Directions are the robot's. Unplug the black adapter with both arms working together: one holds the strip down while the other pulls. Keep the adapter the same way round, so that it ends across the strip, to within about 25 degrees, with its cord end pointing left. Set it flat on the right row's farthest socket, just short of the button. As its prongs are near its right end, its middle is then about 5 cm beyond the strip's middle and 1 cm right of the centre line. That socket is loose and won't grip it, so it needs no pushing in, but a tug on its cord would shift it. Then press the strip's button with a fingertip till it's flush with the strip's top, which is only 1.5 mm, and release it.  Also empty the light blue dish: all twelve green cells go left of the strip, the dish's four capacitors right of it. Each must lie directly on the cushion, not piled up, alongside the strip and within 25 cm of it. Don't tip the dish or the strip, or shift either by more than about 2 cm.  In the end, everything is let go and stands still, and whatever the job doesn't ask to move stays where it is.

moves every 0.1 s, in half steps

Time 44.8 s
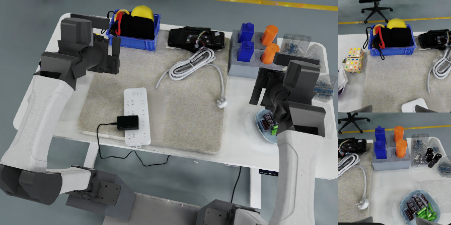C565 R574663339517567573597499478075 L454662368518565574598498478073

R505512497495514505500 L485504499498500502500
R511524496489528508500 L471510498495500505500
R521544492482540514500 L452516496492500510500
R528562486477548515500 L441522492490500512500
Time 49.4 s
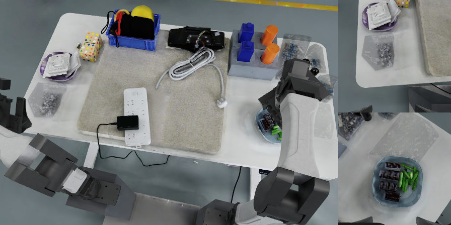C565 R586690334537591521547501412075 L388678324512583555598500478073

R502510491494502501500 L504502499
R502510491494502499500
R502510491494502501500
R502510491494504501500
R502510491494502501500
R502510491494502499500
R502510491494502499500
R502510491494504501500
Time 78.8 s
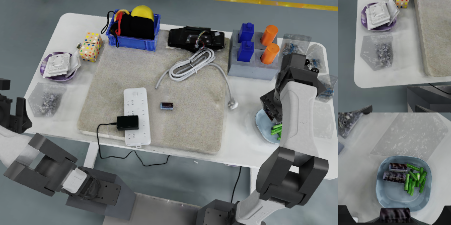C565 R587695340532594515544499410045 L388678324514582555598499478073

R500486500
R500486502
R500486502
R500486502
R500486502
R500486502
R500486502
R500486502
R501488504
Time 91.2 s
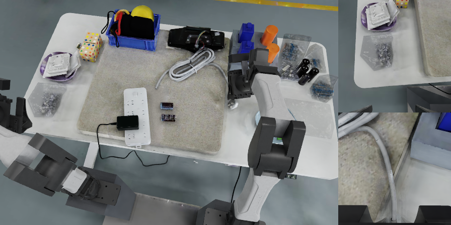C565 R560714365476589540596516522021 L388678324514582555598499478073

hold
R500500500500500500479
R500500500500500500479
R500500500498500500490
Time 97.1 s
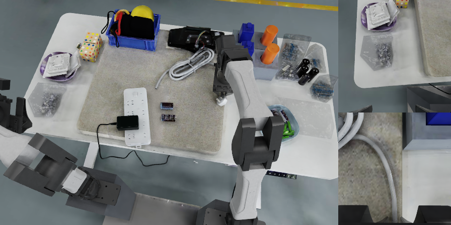C565 R550706364512595529598493483020 L388678324514582555598499478073

R500490498
R498490500
R500490500
R498490500
R498490500
R498490500
R498490500
R498490500
R498490500
R498490500
R498490502
R499490504
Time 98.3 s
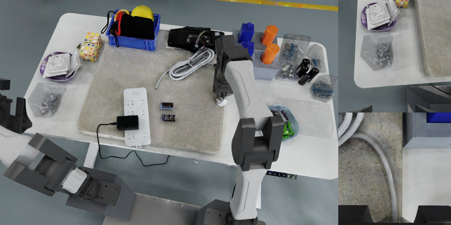C565 R550706363512595527598493484020 L388678324514582555598499478073

R499490504
R499492506
R499492506
R499492506
R499492506
R499492506
R499492506
R499492506
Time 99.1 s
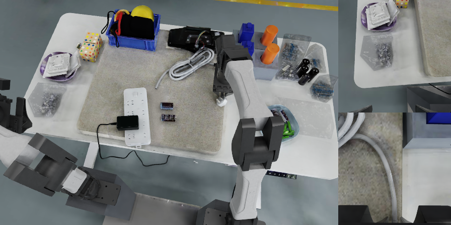C565 R550705363512595528598493484020 L388678324514582555598499478073

R499496504
hold
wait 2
R500478500509500502500
R500456502515500503500
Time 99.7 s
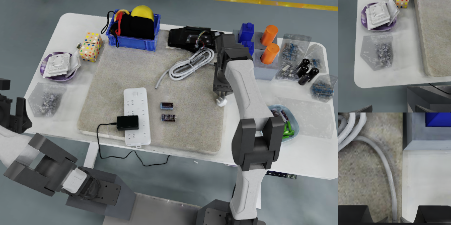C565 R550704364512595529598493484020 L388678324514582555598499478073

R500434502521500504500
R501424504523500503500
R516434501519496502500
R530448498515494503500
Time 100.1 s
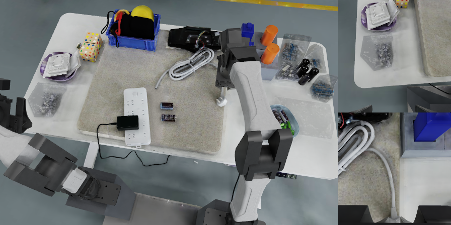C565 R550692364510591540599495485020 L388678324514582555598499478073

R554476493506484501500
R575496489502478500500
R589516484498472498500
R588530480494468499500
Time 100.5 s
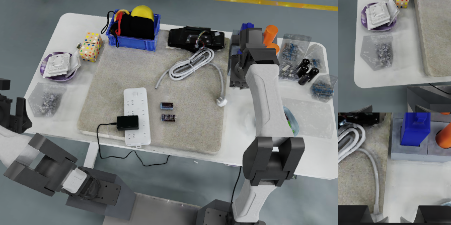C565 R562690362507591542600495493020 L388678324514582555598499478073

R582532481494464499540
R578528482496460499540
R576526482498460498533
R578524482498460498511
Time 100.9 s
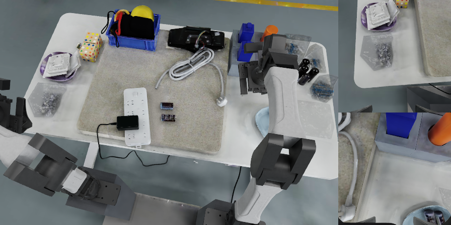C565 R574693359502592539600495507064 L388678324514582555598499478073

R578524482498460498500
R578528482496460499500
R575538476494460499500
R572548475490460502500
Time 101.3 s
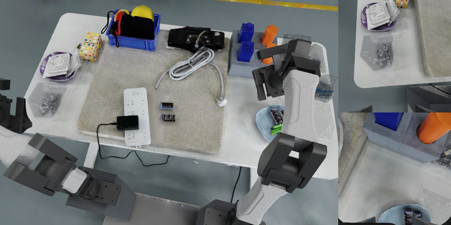C565 R589694355497592540597492525065 L388678324514582555598499478073

R547548480490470502500
R539558480489478504500
R533556481491486506500
R533558481493492506500
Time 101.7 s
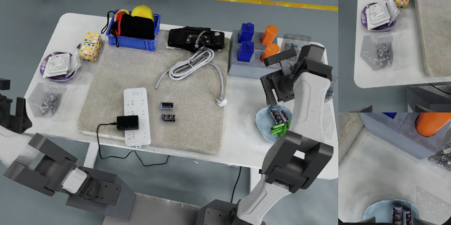C565 R596697353494592538593492535065 L388678324514582555598499478073

R529556482491496506500
R528556486493498506500
R521550492495498505500
R519552492495498505500
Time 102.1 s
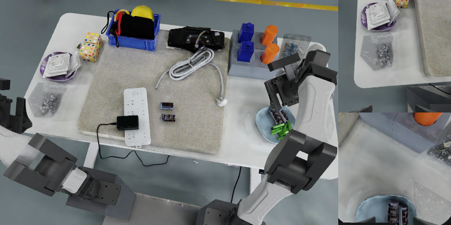C565 R599700351493593537593493536065 L388678324514582555598499478073

R516550490495498505500
R518550490495500505500
R516550490495500505500
R516548490495500505500
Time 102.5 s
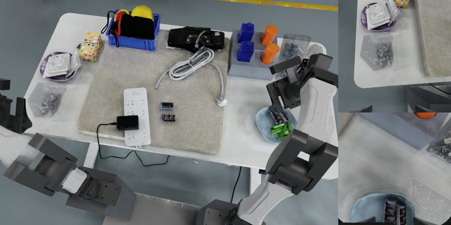C565 R602702350493593537593493537065 L388678324514582555598499478073

R515544493495500505500
R511542494495502505500
R505540495495502505500
R503540495493502506500
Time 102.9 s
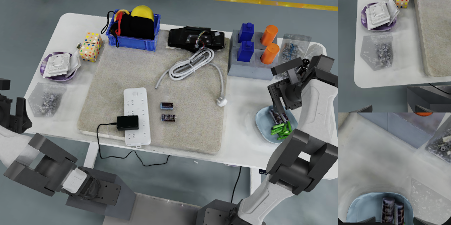C565 R603703349493593537593492537065 L388678324514582555598499478073

R503538495493502507500
R503536495493502507500
R503536495493502506500
R503532495495502505500
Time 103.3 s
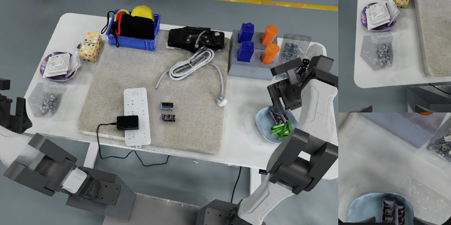C565 R603704350493593537593493537065 L388678324514582555598499478073

R503532495495502505500
R503532495495502505500
R503532495495502505500
R503532495495502505500
R503532495495502505500
R503530493495502505500
R503524493495502505500
R502512498
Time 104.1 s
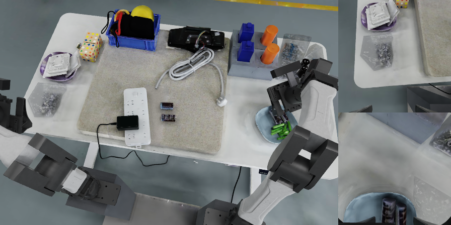C565 R603707349491593535593496536065 L388678324514582555598499478073

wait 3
R502502498
R506504491498502500500
R507506486
R508506488
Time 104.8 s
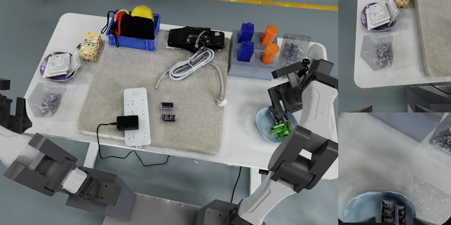C565 R604708348491593534594496535065 L388678324514582555598499478073

R502512491496502501500
R501512496
R499516496496500503500
R499520496495500503500
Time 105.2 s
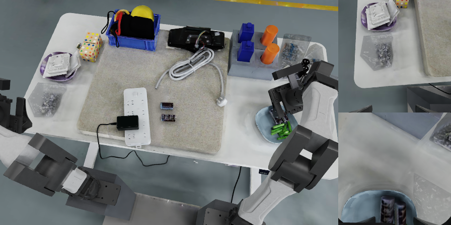C565 R604709347490594534594497535065 L388678324514582555598499478073

R499524496493500504500
R499520496495500503500
R499516496495500503500
R499514496
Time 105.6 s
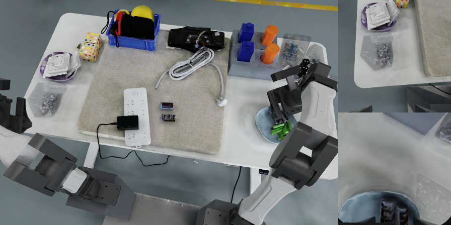C565 R604713347489594531594500535065 L388678324514582555598499478073

R499514496496500501500
R499516496494500501500
R499520494495500503500
R499520494495500503500
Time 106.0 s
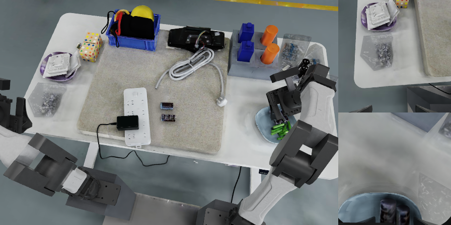C565 R604715347488595529594502535065 L388678324514582555598499478073

R499518494495500503500
R500500500500500500500
hold
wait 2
R500500500500500500460
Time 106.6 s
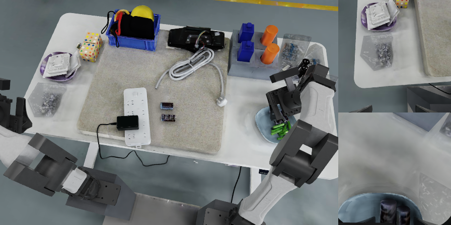C565 R604715347487595529594502535058 L388678324514582555598499478073

R500500500500500500460
R500500500500500500460
R502500500500500500460
R502500500500500500460
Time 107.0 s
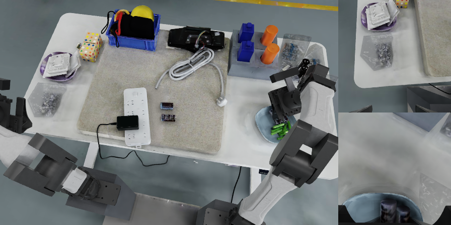C565 R604715347487595529594502535047 L388678324514582555598499478073

R502500500500500500460
R502486500504500497490
R502472502509500494490
R502454502512500491490
R504434501518500490490
R505418485516502490490
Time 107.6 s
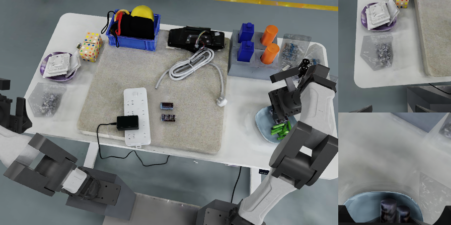C565 R604713346488594531594500535047 L388678324514582555598499478073

R506408472515502493490
R506414452510504498490
R501426434502504502490
R495436426499504504490
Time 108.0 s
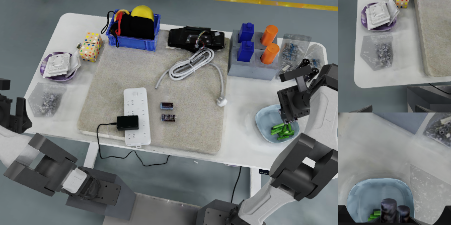C565 R606704342491593536595497532047 L388678324514582555598499478073

R490440420497502507490
R487442425497502507490
R485444429497502507490
R484458450
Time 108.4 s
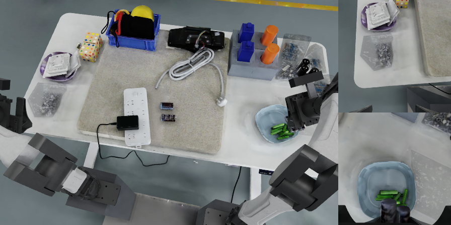C565 R607697332490593535596500529047 L388678324514582555598499478073

R483468469
R484476483
R488478490
R490478492
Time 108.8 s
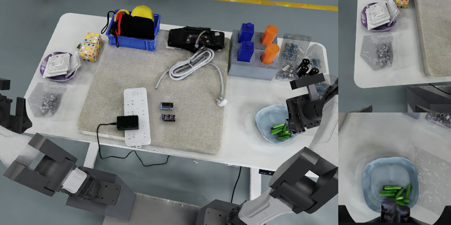C565 R606696329488594533596502529047 L388678324514582555598499478073

R491478494
R491478494
R493478493
R491478494
R493478493
R493478493
R491478494
R491478494
R491478494
R493478493
R493478493
R493480493
R493482495
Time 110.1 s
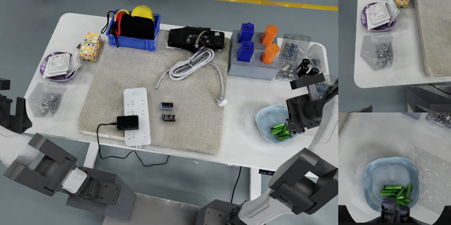C565 R606695329488594533596502529046 L388678324514582555598499478073

R493484495
R493484495
R493484495
R495484495
R493484495
R495486497
R495490497
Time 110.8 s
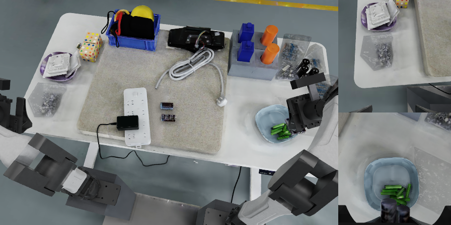C565 R606694329488593534596502529046 L388678324514582555598499478073

R495492497
R495492497
R470490504502490502490
R447486509502480502490
R423484512502474502490
R406482518502470502490
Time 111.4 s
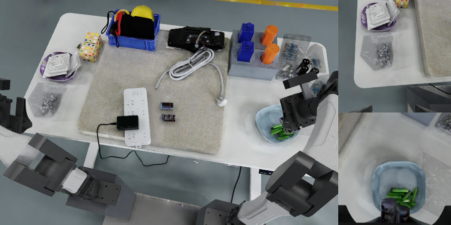C565 R601693329486593533594502535046 L388678324514582555598499478073

R403482516502470502490
R409482515502470502490
R413484514502472502490
R413484514502472502490
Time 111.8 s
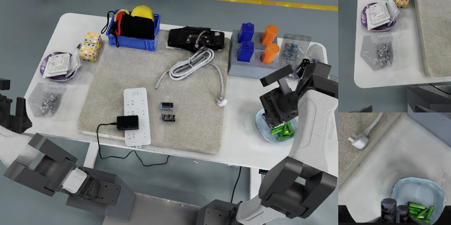C565 R585691334479593531586502552046 L388678324514582555598499478073

R411486512502472502490
R411486512500472502490
R410486510500472502490
R411484512500474502490
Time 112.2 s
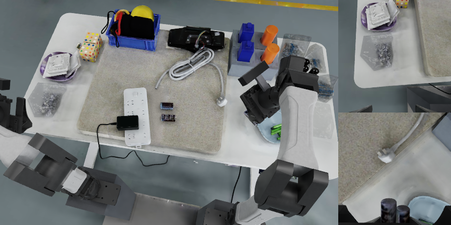C565 R571690336474593527576503565046 L388678324514582555598499478073

R413480514502474502490
R414478518505474503490
R415478522505476503490
R415482524505476503490
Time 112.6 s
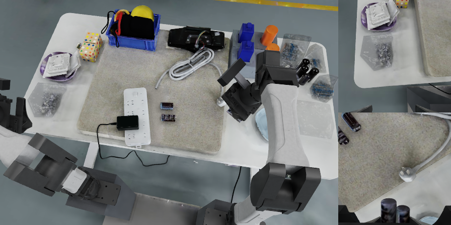C565 R557688338469592524564502577046 L388678324514582555598499478073

R413490524503476504490
R413500524500476502490
R413512524498476502490
R415516526498476502490
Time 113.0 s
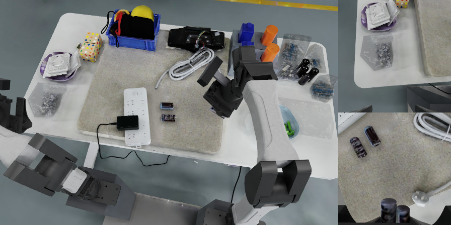C565 R543688340465592519552502586046 L388678324514582555598499478073

R418524527500476502490
R419528531503476504490
R419536533505482503490
R423538534507488503490
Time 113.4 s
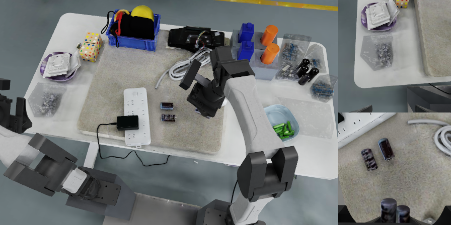C565 R531693342462592514540503591046 L388678324514582555598499478073

R443528530507494503490
R454532526
R461538520
R463542518
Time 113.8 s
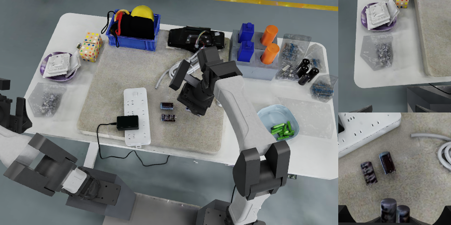C565 R525695345460591515538501593046 L388678324514582555598499478073

R468538513
R476534513
R484532513
R488532513
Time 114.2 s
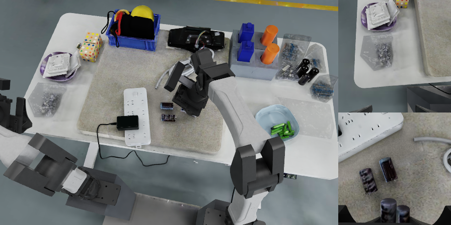C565 R521699346460590515538501593045 L388678324514582555598499478073

R490532510
R491532508
R491532508
R491534508
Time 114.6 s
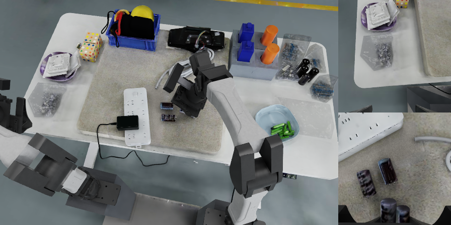C565 R520701346459590515538502592045 L388678324514582555598499478073

R494532509
R493528507
R495522507
R497520507499504496520
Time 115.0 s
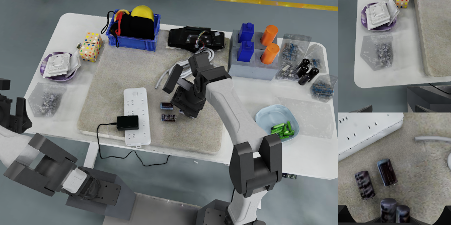C565 R520703347459590515538502592045 L388678324514582555598499478073

R497520507499504494520
R497520505497502495519
R499518504497502495500
R498518502497502495500
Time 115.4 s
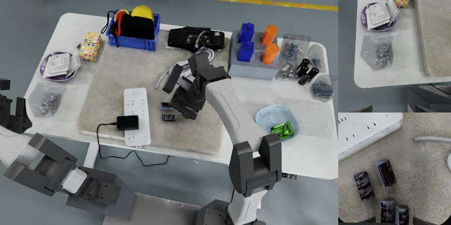C565 R519703347459590516539501592064 L388678324514582555598499478073

R499518504
R499516504
R499516504
R499516504
R498516502
R499516504
R499514504
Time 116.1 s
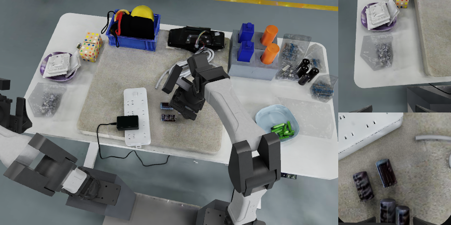C565 R519704347460590515539502592064 L388678324514582555598499478073

R499510504
R499508504
R499508504
R499506504
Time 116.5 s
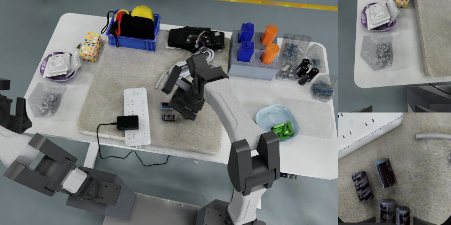C565 R519705347461591514539502592064 L388678324514582555598499478073

R499504504
R499500504
R499498504
R498498502
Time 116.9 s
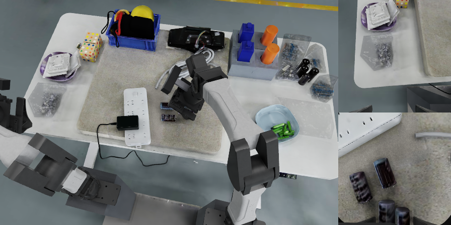C565 R519705347462591515540502592064 L388678324514582555598499478073

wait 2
R502474500
R506450499
R516432497500508500500
R527428490500516498500
R541444479495530495500
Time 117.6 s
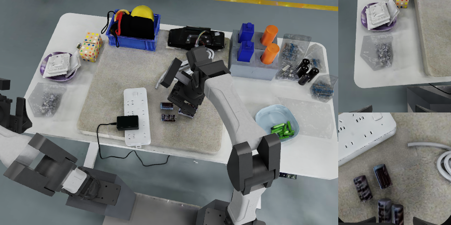C565 R519698349461591518541499591064 L388678324514582555598499478073

R552454473493542493500
R563452477494552493500
R564448483498558492500
R564450485501560494500
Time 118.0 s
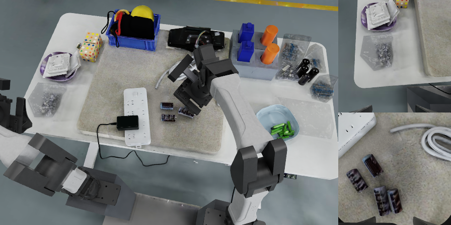C565 R526694347471593522562501578064 L388678324514582555598499478073

R563454487501560494500
R563458489501560494500
R565460489500560492500
R565464489500560492500
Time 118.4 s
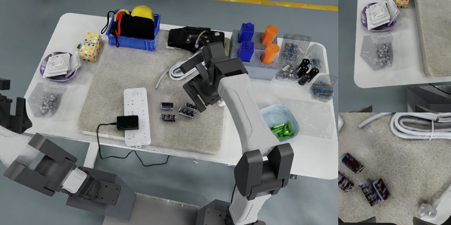C565 R534692346482595527581499558064 L388678324514582555598499478073

R565462489502560491500
R565466489503560493500
R565468491503560493500
R565472491505560493500
